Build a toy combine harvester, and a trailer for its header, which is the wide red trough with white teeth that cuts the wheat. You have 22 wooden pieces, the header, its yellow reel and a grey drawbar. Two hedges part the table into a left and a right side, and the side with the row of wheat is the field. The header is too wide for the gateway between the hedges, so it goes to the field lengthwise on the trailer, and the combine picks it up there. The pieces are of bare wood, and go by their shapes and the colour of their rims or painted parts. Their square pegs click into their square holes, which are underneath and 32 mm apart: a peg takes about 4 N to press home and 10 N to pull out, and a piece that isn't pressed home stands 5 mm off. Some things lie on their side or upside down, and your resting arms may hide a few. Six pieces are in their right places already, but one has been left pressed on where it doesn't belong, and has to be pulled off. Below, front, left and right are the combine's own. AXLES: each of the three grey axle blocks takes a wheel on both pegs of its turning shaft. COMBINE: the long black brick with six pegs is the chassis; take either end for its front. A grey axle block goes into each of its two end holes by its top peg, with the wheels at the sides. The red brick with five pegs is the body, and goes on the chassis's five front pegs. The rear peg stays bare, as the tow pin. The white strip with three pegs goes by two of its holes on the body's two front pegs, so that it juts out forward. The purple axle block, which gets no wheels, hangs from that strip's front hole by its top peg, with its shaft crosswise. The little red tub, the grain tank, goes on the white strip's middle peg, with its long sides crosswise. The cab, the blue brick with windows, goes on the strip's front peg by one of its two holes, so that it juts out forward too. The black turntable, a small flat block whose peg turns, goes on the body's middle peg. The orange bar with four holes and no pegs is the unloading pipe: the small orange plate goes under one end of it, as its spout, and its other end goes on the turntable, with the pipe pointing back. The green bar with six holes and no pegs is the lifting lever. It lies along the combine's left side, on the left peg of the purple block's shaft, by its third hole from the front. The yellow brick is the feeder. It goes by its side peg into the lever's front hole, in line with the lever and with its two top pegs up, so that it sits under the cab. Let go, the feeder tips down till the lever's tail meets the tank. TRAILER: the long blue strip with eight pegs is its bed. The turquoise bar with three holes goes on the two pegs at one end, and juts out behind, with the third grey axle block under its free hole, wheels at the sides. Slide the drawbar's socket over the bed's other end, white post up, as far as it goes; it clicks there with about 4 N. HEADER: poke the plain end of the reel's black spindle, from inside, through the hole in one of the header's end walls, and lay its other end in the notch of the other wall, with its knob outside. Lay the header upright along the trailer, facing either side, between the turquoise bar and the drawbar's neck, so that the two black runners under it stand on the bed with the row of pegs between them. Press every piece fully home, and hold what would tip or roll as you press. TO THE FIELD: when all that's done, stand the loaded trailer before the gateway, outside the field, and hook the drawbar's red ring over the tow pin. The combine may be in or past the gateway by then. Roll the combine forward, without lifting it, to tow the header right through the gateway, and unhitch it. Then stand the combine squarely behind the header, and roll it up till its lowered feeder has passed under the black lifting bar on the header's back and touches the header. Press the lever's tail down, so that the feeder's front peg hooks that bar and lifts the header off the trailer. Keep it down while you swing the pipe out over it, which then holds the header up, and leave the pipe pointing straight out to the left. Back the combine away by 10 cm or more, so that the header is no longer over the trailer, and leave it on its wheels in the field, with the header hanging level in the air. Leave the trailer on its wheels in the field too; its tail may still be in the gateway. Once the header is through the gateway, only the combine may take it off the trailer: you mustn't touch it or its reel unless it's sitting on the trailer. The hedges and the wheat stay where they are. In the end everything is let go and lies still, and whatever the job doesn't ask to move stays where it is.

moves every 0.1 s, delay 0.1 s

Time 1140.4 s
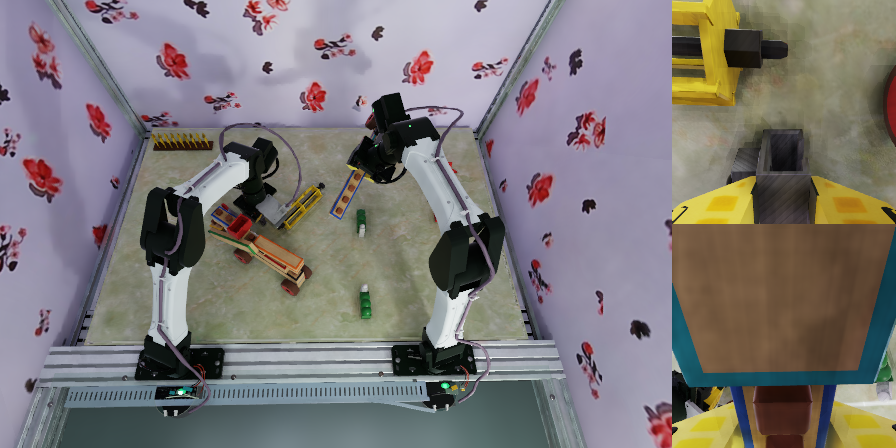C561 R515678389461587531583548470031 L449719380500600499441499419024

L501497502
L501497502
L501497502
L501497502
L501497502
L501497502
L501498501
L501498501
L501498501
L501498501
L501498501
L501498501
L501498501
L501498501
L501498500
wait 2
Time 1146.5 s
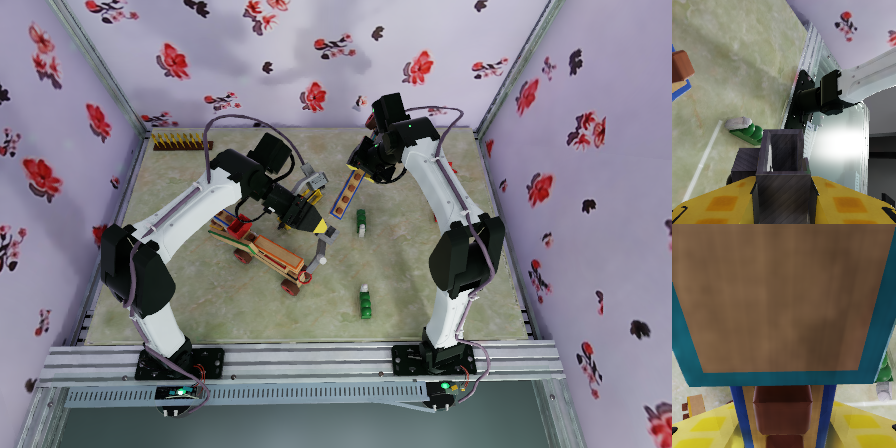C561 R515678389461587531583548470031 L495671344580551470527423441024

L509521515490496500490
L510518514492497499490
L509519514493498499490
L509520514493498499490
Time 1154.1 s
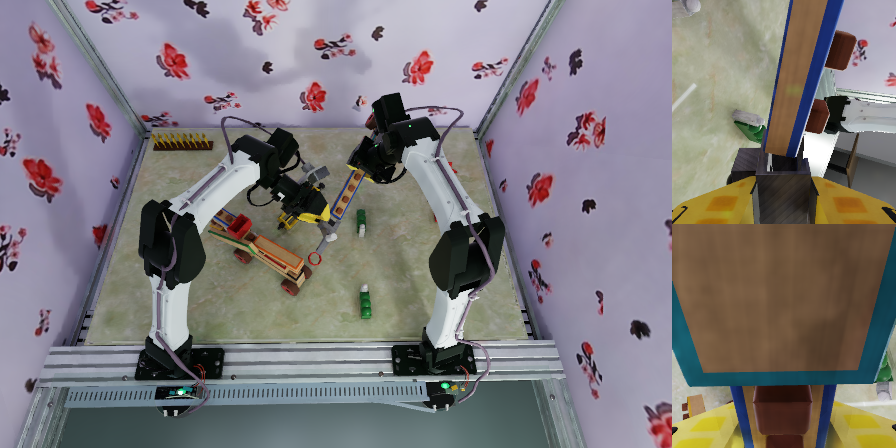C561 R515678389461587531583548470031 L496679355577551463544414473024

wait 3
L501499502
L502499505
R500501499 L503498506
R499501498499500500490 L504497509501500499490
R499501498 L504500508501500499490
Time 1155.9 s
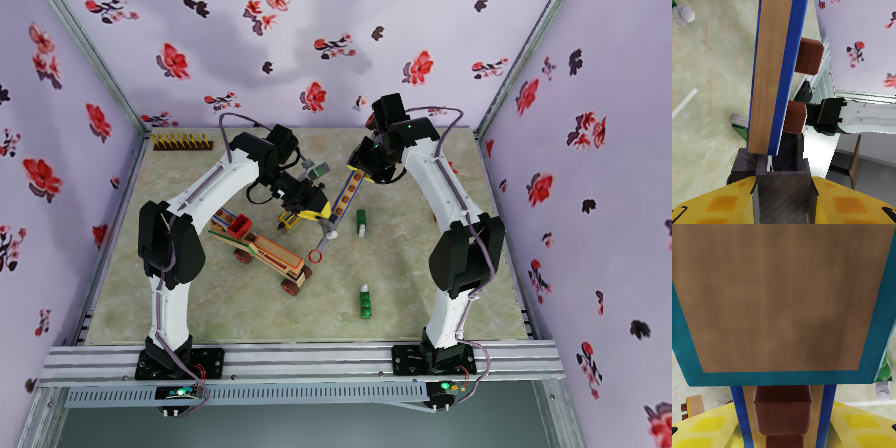C561 R516678389462587531583547469031 L496678356578551464543415471024

R498499497 L504511507511501495490
R498499497 L503501507514501494490
R498499496 L503500506516501493490
R498500496 L504498508517502492490
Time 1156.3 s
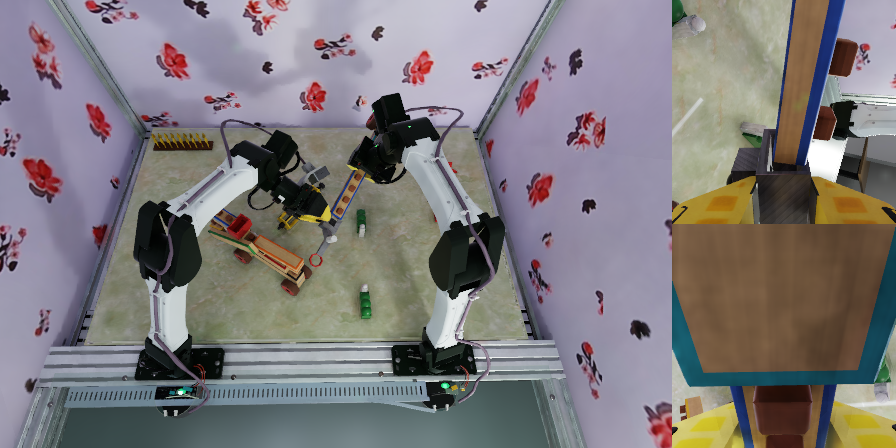C561 R516678389462587531583547469031 L496681356580551468540416465024

R498500496498499501490 L504498508517502492490
R499500497 L505497510515504493490
R499500497 L505495511513506495490
R499500497 L506494511507505497490
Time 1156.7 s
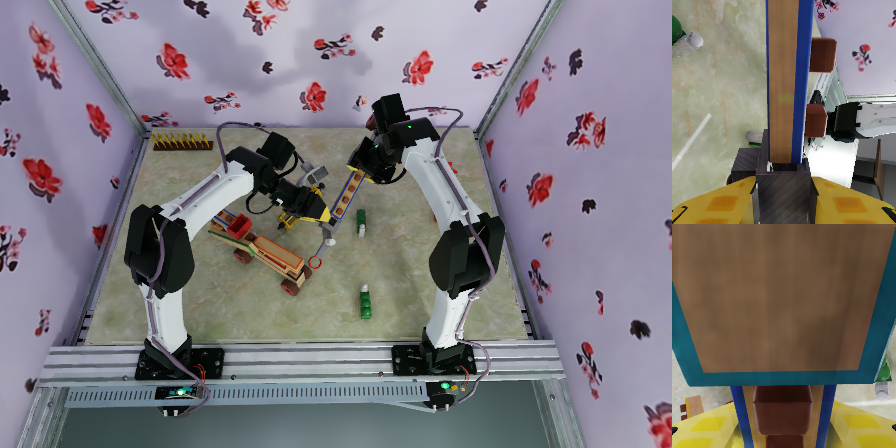C561 R516678389462587531583547469031 L496681356581551471536418456024

R499500497 L506493512502504499490
R500500496 L508496512500499498490
R500501496 L509497511500495495490
R499501496 L509498511504495493490
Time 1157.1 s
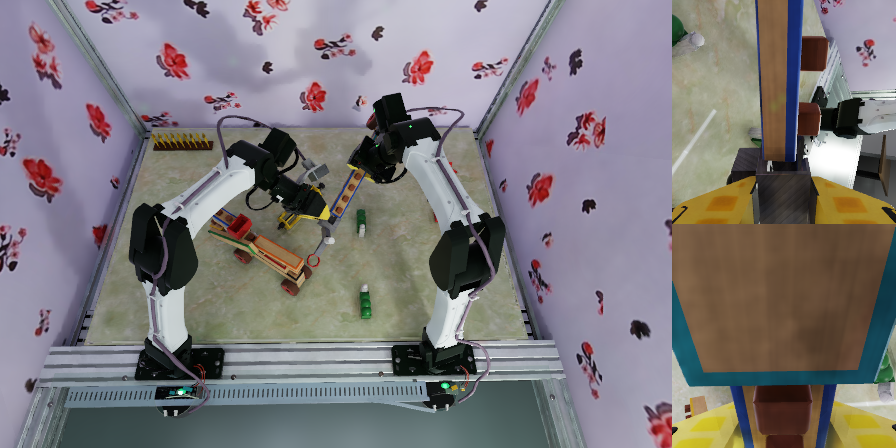C561 R516678390461587532582548469031 L496680357580552470538418458024

R498501496 L508498510508498492490
R499500498499499499490 L507496508506501495490
R500499500500499499490 L506496507503503497490
L506496507503503497490
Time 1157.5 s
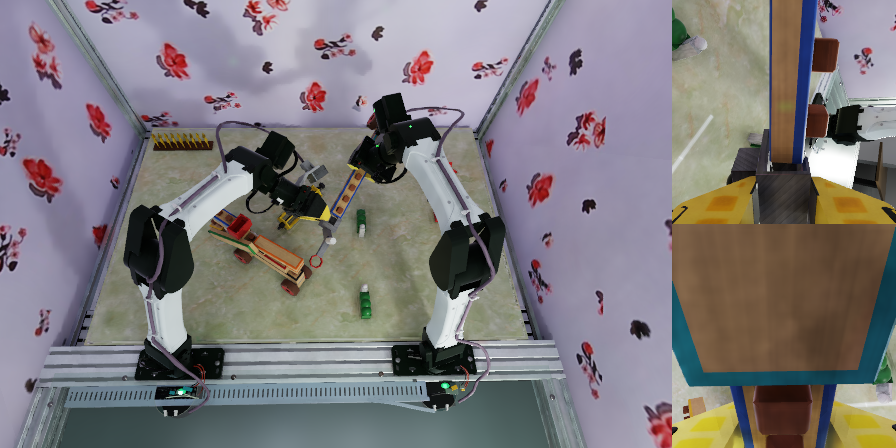C561 R516678390461587531582548468031 L496681357581551473538417459024

L506496507503503497490
L507499508503503497490
L507500508503502497490
L507501509503502497490
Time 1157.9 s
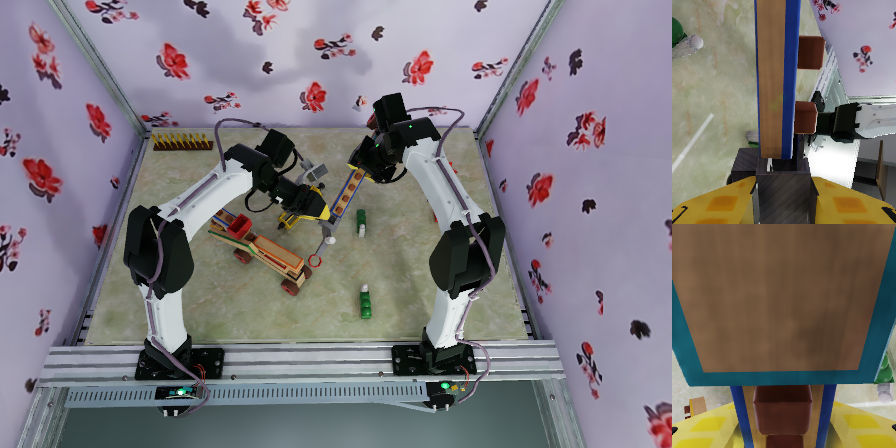C561 R516678390461587532582548469031 L496680356581552472538418458024

L507502508503502497490
L507503508503502497490
L507503508502502497490
R500502500 L507503508502502497490
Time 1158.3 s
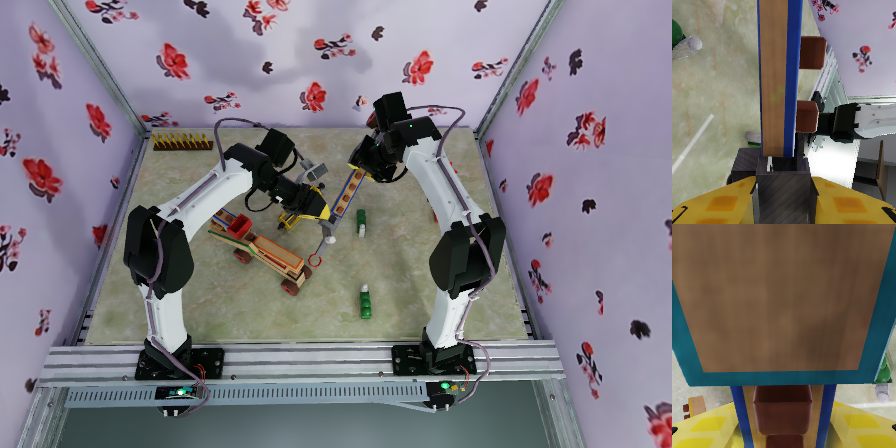C561 R516677390461587532582548470031 L496679356581552472538418458024

R499502500 L507503508502502497490
R499503500 L507503508502502497490
R499503500 L507503508502502497490
R499503499 L506503507502502497490
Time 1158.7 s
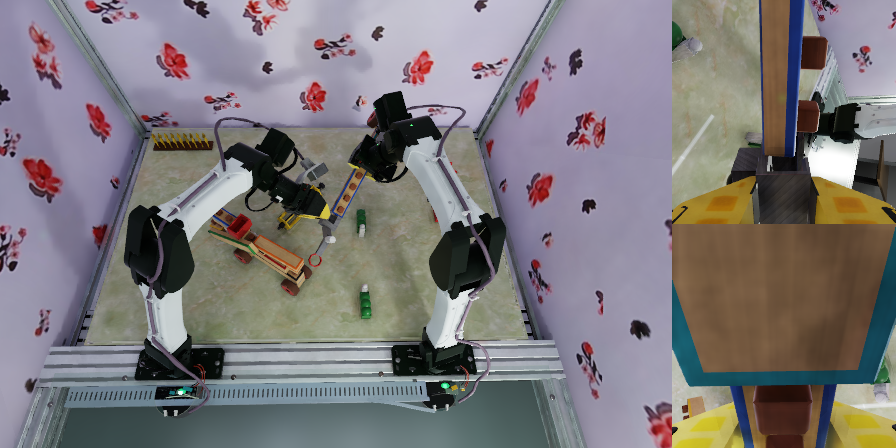C561 R516677390462587532583547470031 L496679357581551472538418457024

R497503499 L505502506502501497490
R496503498498500502490 L504501505502501498490
R495503498498500503490 L503501505
R495503498498500503490 L503501505
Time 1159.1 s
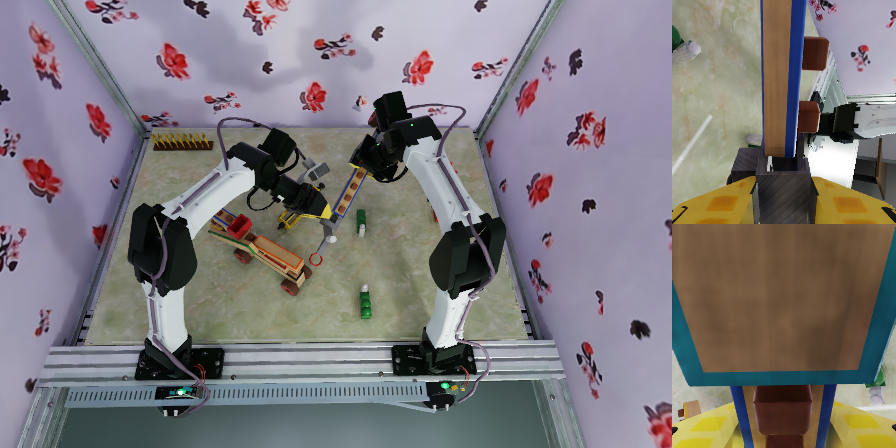C561 R517677390464587533583546470031 L497680357581551471536417457024

R495503498498499503490 L503500504
R495503497498499503490 L503500504
R495503498498499503490 L503500504
R495503498498499503490 L503500504
R495503498498499503490 L503500504
R495503497498499503490 L503500504
R494503497498499503490 L502500503
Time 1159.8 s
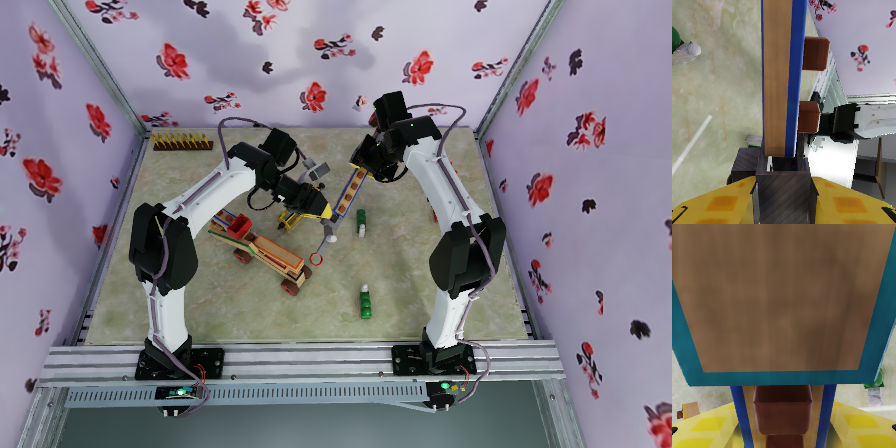C561 R517677390464587533584546470031 L497680358581550471536417457024

R494503497497499503490 L502500503
R494503497497499503490 L502500503
R494503497497499503490 L502499503
R494503496497499503490 L502500502
R494504496497499504490 L502500502
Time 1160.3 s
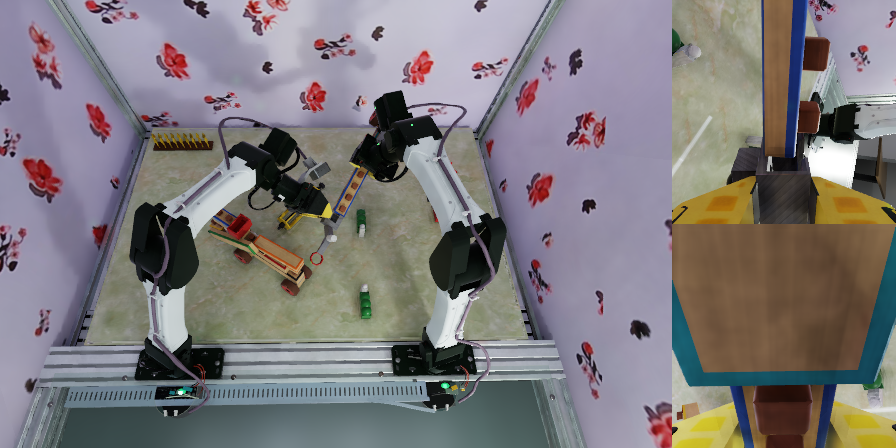C561 R518677391465587534584546470031 L497680358581550471536417457024

R494504496497499503490 L501500502
R494504496497499503490 L501500502
R494504496497499503490 L501500502
R494504496497499504490 L501500502
R494504496497499503490 L501500502
R494504496497499503490 L501500502
R494504496497499503490 L500501499
R494504496497499503490 L498502496
R494504496497499503490 L498502496
R494504496497499503490 L497504493
R494503496497500503490 L495504491
R494503496497500503490 L495503490
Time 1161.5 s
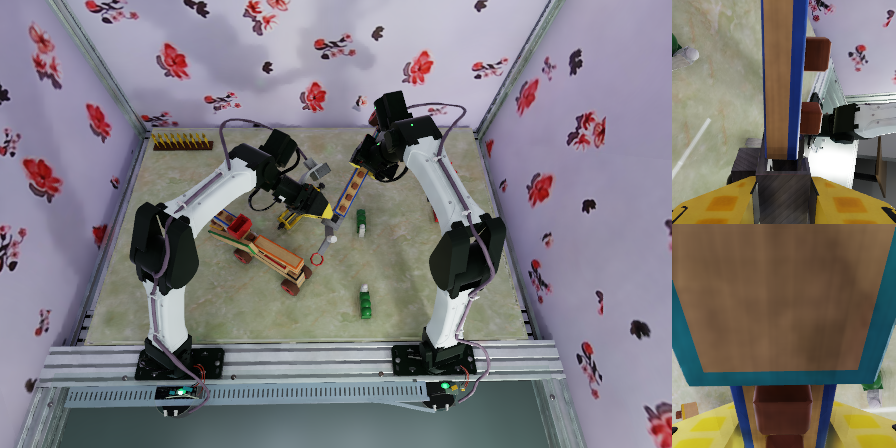C561 R517677391464587533584546470031 L498681358582549471533417456024

R497502497 L496501491502500500490
R498501497 L497502491503500500490
R498501497 L497502491
R498501497 L496502491
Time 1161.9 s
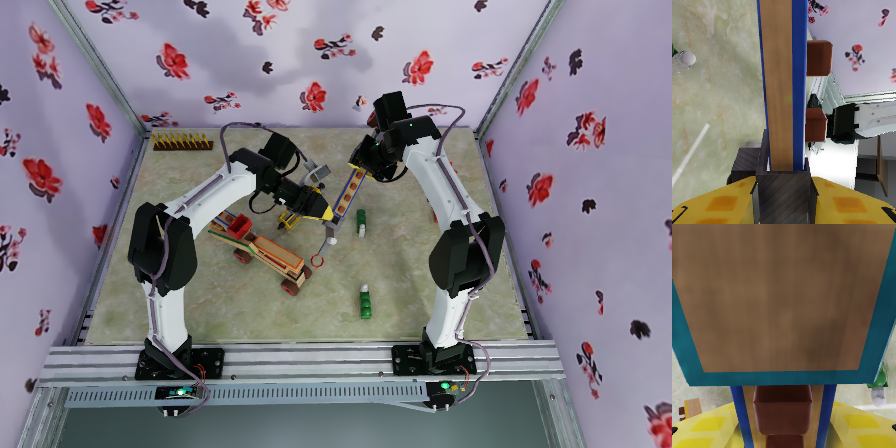C561 R517677390463587532583547470031 L498682358584546471530417454024

R498501497 L496502492501499503490
R498500497 L496502492500499503490
R498500497 L496501492500499503490
R498500497 L495501492500499503490
